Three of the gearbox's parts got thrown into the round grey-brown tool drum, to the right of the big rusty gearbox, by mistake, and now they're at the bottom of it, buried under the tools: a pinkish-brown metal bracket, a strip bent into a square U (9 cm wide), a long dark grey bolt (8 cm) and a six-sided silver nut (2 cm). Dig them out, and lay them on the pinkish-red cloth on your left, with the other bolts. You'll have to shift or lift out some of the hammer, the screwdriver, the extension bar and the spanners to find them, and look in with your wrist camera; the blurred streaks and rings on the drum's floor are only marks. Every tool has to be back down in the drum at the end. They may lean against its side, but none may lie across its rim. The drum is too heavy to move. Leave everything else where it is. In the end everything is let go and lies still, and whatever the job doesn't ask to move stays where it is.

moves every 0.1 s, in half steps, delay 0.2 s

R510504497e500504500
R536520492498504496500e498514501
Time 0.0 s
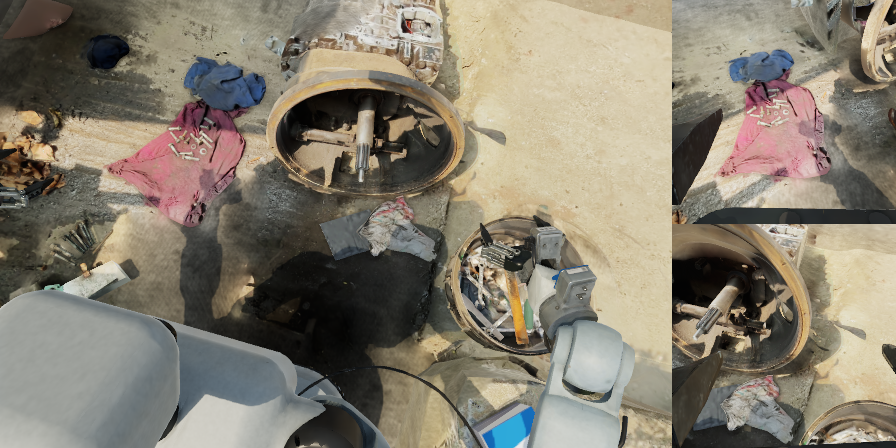C577 R578712302489559580599500514102e559674155 L354713327548560564581499441102e324681190

R574542483497510493500e495528503
R602566471495514494500e494542505
R619590461490518494500e494554510
R624616449484518494500e493562517
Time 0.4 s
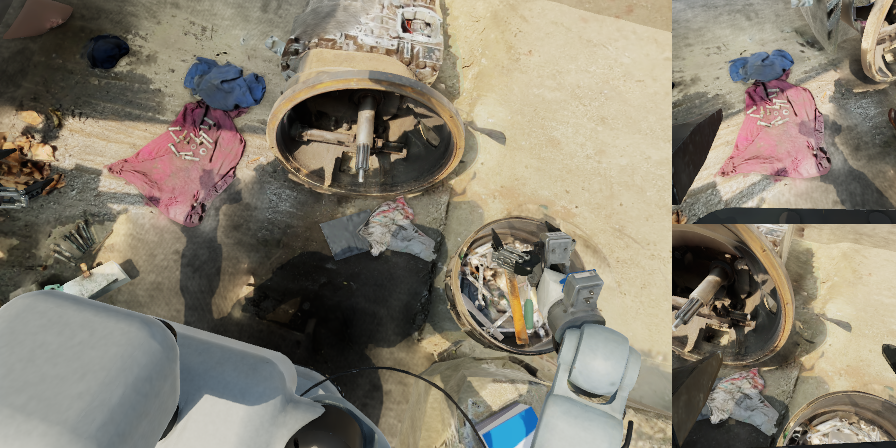C577 R587719299494561579599496511102e559678155 L354713327548560564581499441102e324681190

R615638443480514496500e494568525
R600656441479512499500e495570531
R578668441476510500500e496570537
R556670445472506502500e497566544
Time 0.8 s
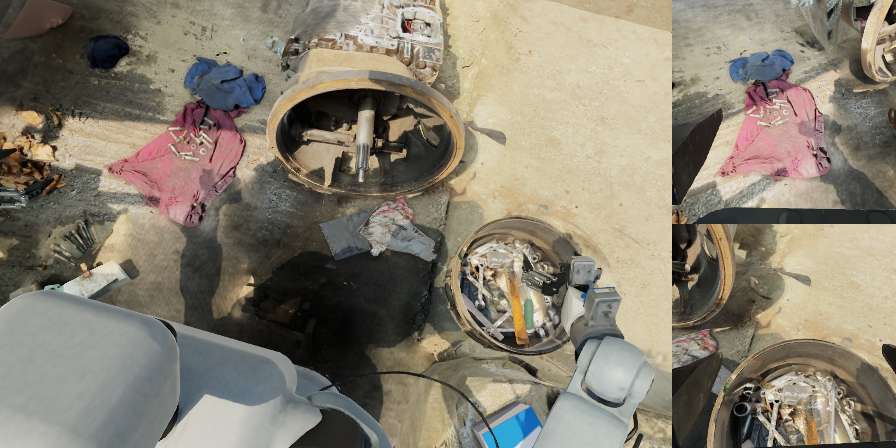C577 R611743289505570571600491502102e558690159 L354713327548560564581499441102e324681190

R533662453473502504500e501558548
R517644461473500504500e501550548
R506620466475498503500e501540544
R500586478482496504500e501530535
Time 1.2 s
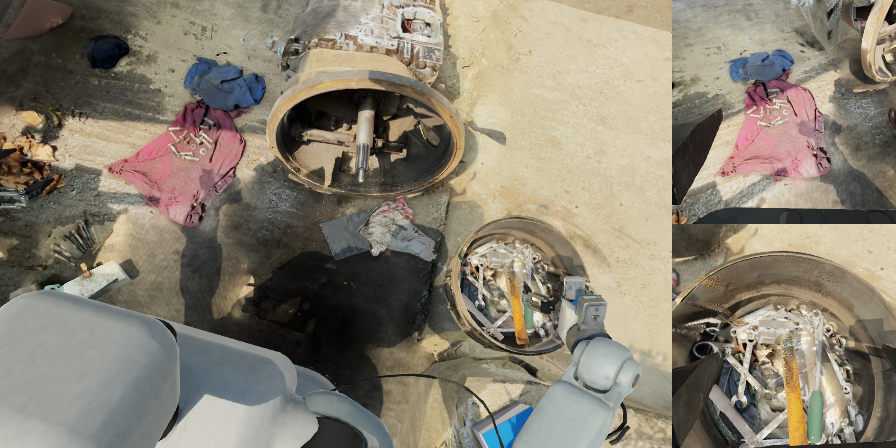C577 R621777278507583556600491501102e557702167 L354713327548560564581499441102e324681190

R498550487490498503500e501518521
R500520496e499506507
R501506497
R502502499
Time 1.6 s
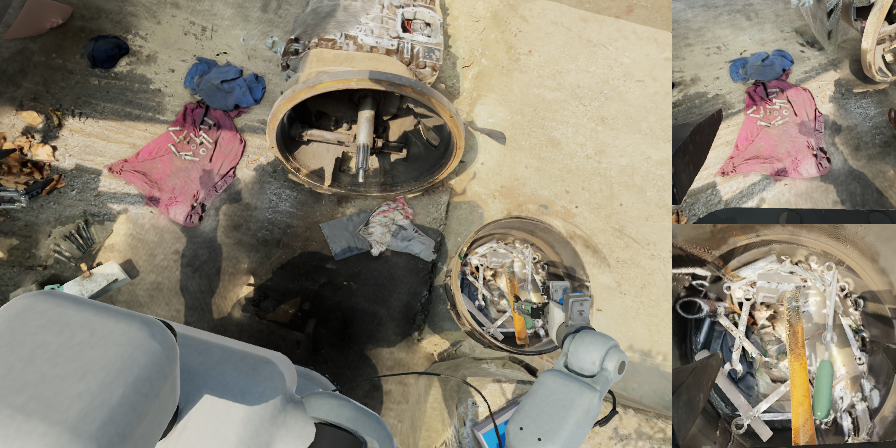C577 R621792274505589546600493504102e557708173 L354713327548560564581499441102e324681190

hold
hold
R487522500492504502486
R473544500481508502486
R460558504478510504470
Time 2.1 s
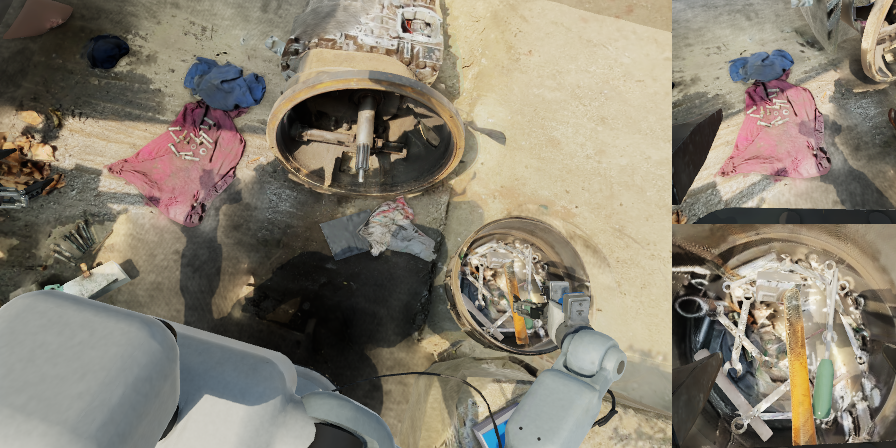C577 R621793273505589545600493503100e557708174 L354713327548560564581499441102e324681190

R457558507478510504478
R466542507484506503486
R471544496478506500478e589378542
R469558491473508500480
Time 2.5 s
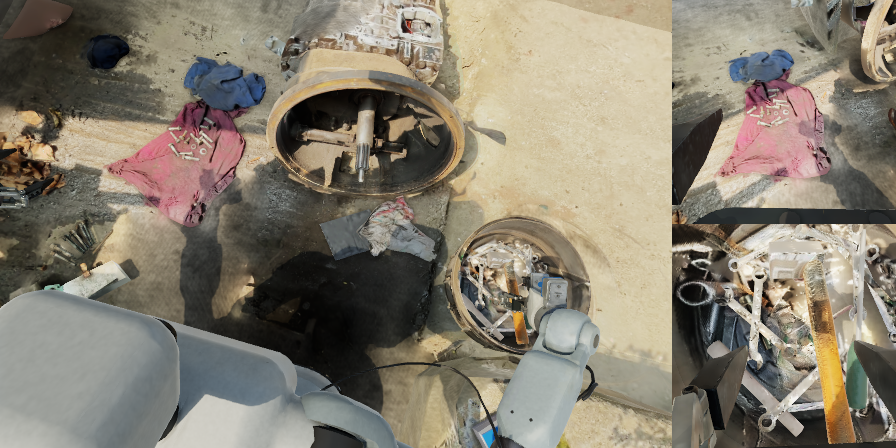C577 R613804275505595532600496496071e561706179 L354713327548560564581499441102e324681190

R473556480476506500486e558422570
R477550480478506500478e538448570
R483540488480506501481
R481532498485504501487
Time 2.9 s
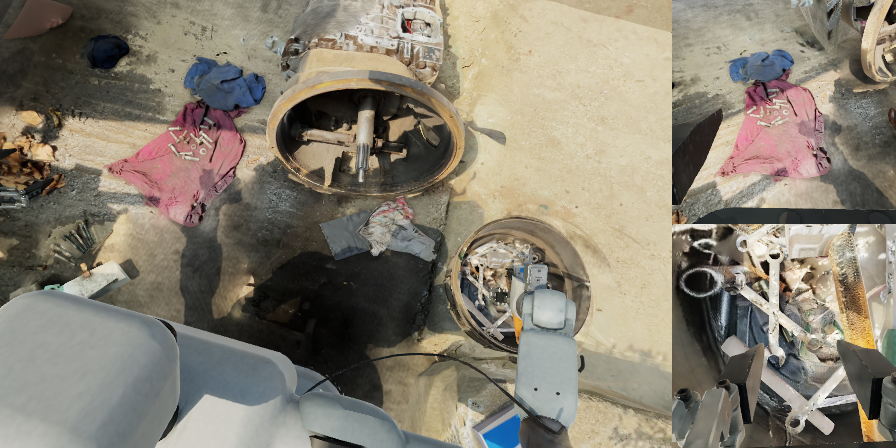C577 R607813275505598519599497490048e574689190 L354713327548560564581499441102e324681190

R492524497488504499500
R494518496491502500500
R495516498493502499489
R495514498493502499489
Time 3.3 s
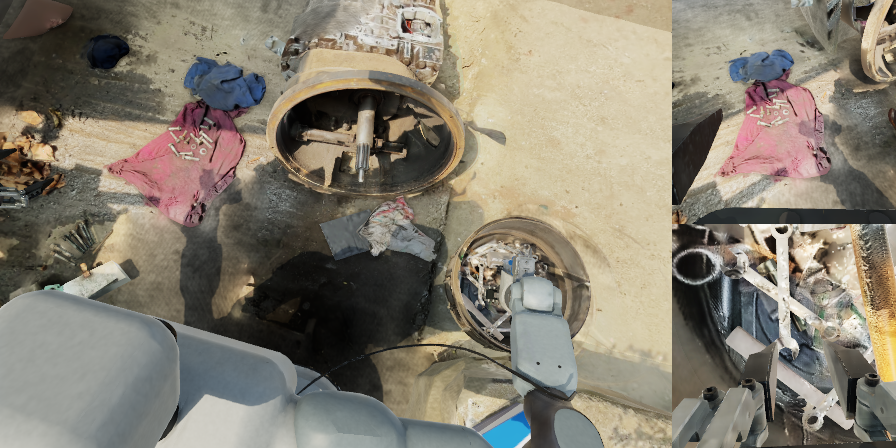C577 R603819274504599509599497487032e578684201 L354713327548560564581499441102e324681190

R493512499494502501492
R494510501
R496512500496502500500
R493512499494502501500
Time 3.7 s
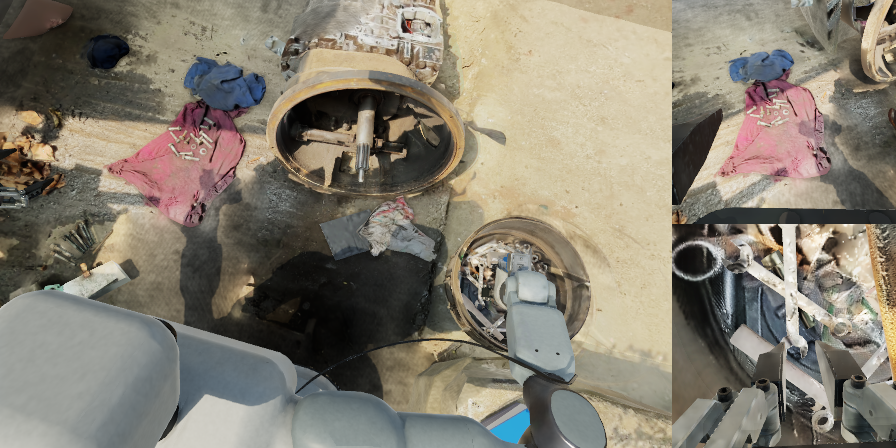C577 R602822274504600505599496486022e579683207 L354713327548560564581499441102e324681190

R496508502
hold
hold
hold
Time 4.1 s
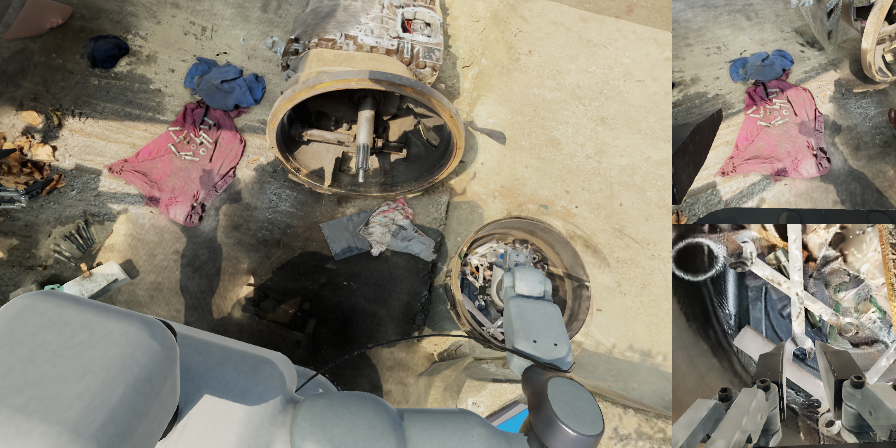C577 R601824274504600502599496485021e579683211 L354713327548560564581499441102e324681190

hold
R502518499
R503536501
R500544496
R504542494
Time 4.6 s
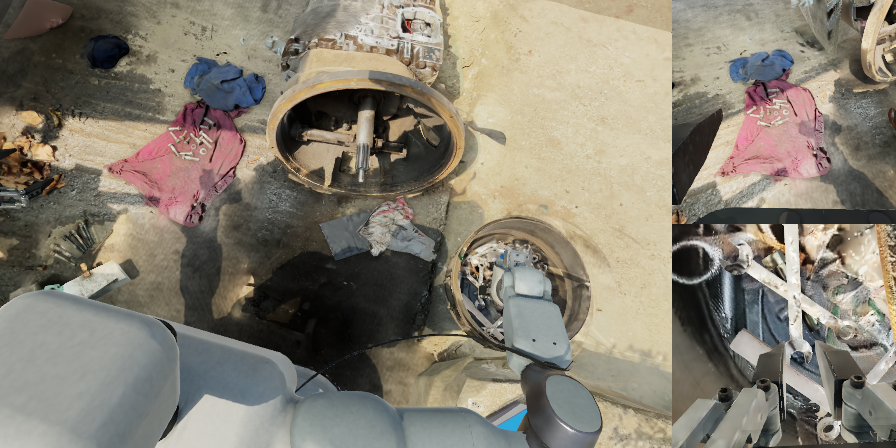C577 R601826274504600503599496485021e579684212 L354713327548560564581499441102e324681190

R505536493e493514528
R503534496e494512529
R505524497
R502516499
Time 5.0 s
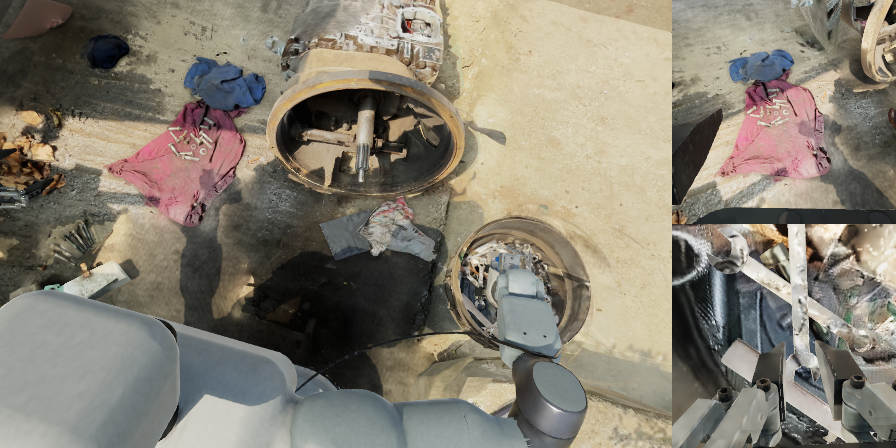C577 R601834274504600502599496485021e577689216 L354713327548560564581499441102e324681190

R503510496
R498510496
R498508496e501494515
R498506496e501490517
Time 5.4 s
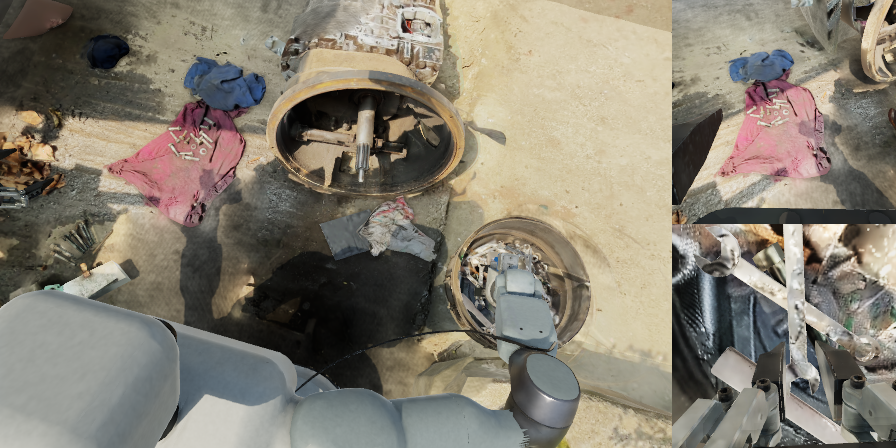C577 R602837274504600502599496485021e576690219 L354713327548560564581499441102e324681190

R504500498500500500479
R502500499500500500478
R498500501500500500488
R498500501500500500490
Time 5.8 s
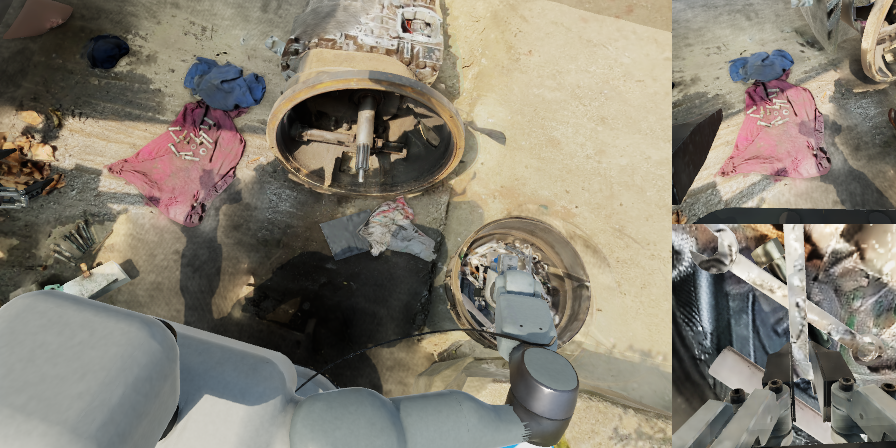C577 R602838274504600502599496485012e576690221 L354713327548560564581499441102e324681190

R498500501500500500490
R498500501500500500490
R499480498503492501490
R502462495503484501490
R506468488505474502490
R499486489508468503490
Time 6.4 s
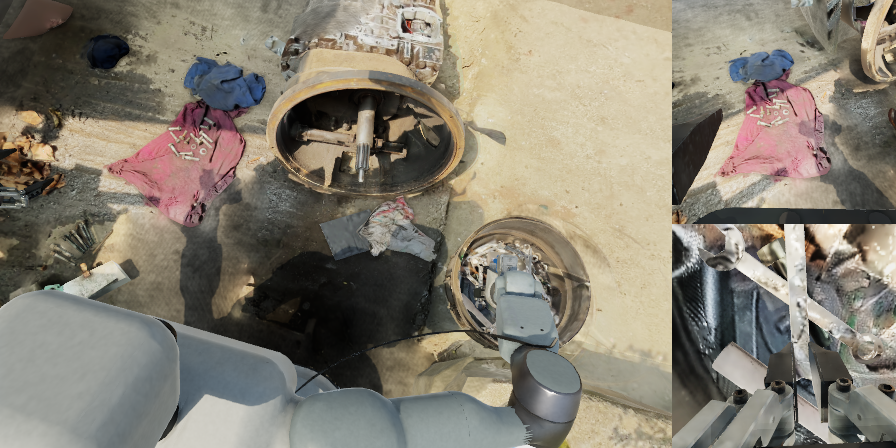C577 R602835273504600503599496489011e577688220 L354713327548560564581499441102e324681190

R500496482506466504490
R505498482506466504490
R507498483507466501490
R510500480507466501490
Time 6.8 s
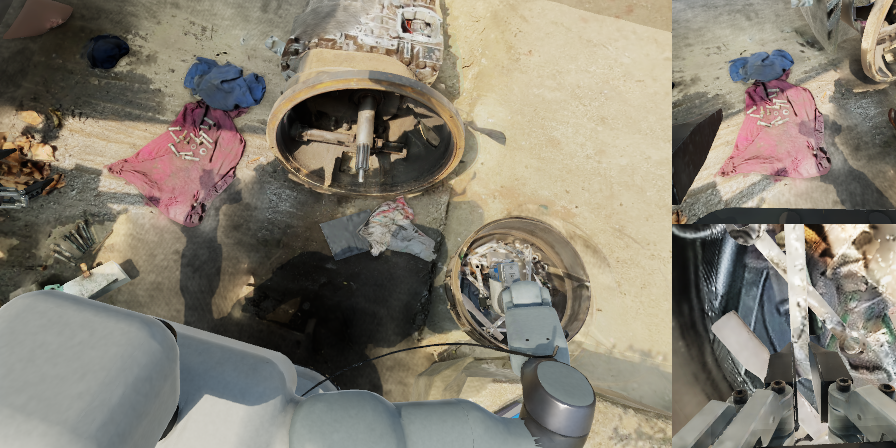C577 R602832271500600509599498512011e579683216 L354713327548560564581499441102e324681190

R508500480508466503490
R510500480507464501490
R513500476505466502490
R511502477505468502490
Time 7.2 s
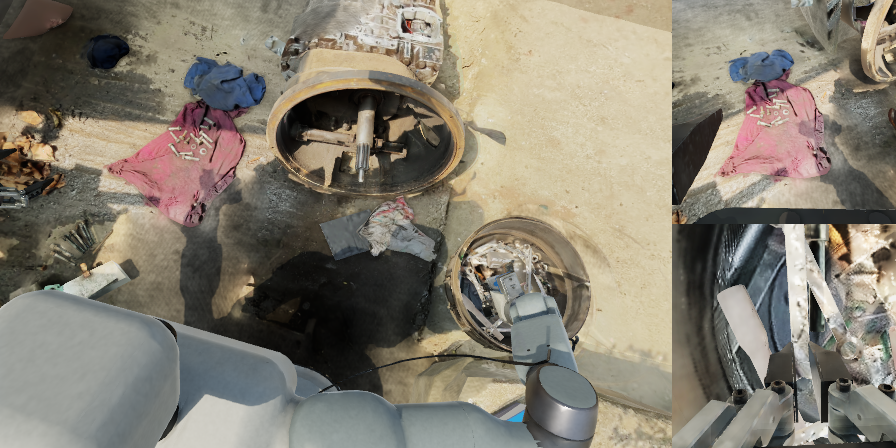C577 R603832269496599515593498538011e579682215 L354713327548560564581499441102e324681190

R513508481506468499490
R508512479505470502490
R506520484503482501490
R510522489499494498490
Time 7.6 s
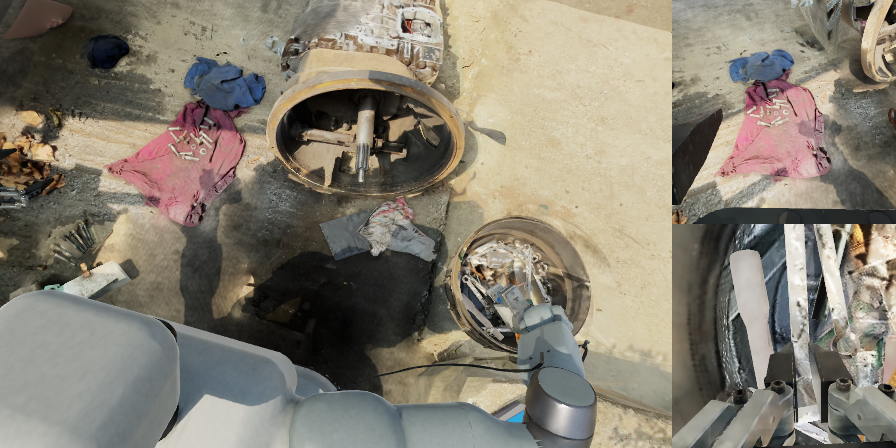C577 R604833266491598518581497559011e579683215 L354713327548560564581499441102e324681190

R504522494500496500490
R503518496
R505516493
R503512492500498500490
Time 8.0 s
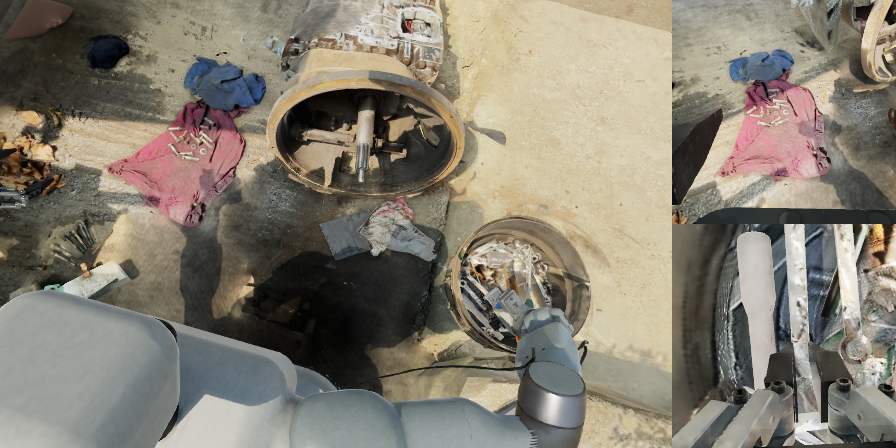C577 R604836265489598519577496564011e578686217 L354713327548560564581499441102e324681190

R502510495
R505510496
R501510497
R501508497
